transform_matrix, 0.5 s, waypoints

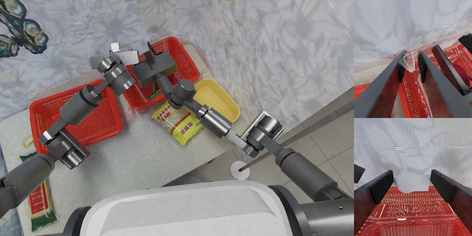R 715 93 165, 91 38 -14, 39 -92 2, 69. L 673 177 182, 64 2 -77, 4 -100 1, 19. Camera 67 10 997, 35 -4 -93, -11 -99 0
right matrix: 0.127 0.385 0.914 0.715 0.070 -0.923 0.379 0.093 0.989 0.016 -0.144 0.165; gripper: 0.069
left matrix: 0.766 0.043 0.642 0.673 0.040 -0.999 0.020 0.177 0.642 0.011 -0.767 0.182; gripper: 0.019

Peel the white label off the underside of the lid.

right matrix: 0.124 0.386 0.914 0.713 0.070 -0.922 0.380 0.093 0.990 0.017 -0.141 0.163; gripper: 0.058
left matrix: 0.772 0.039 0.635 0.673 0.037 -0.999 0.016 0.177 0.635 0.011 -0.772 0.182; gripper: 0.000
